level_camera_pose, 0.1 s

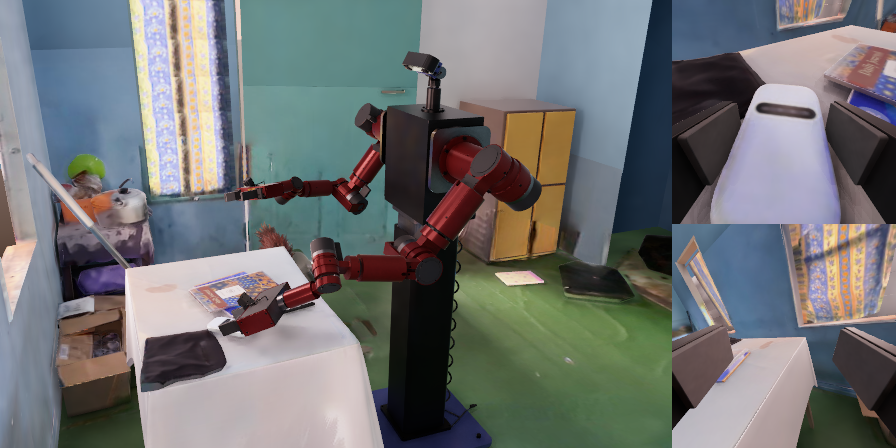R -329 587 1869, -67 -6 -74, -73 25 64, 78. L -252 714 1265, -86 47 22, 25 0 97, 63. Camera 740, 0 34 94, 100 0 0
R418647717433494426427525564078 L437679566414547522525500597063

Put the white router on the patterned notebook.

L437676566414547522525500597023
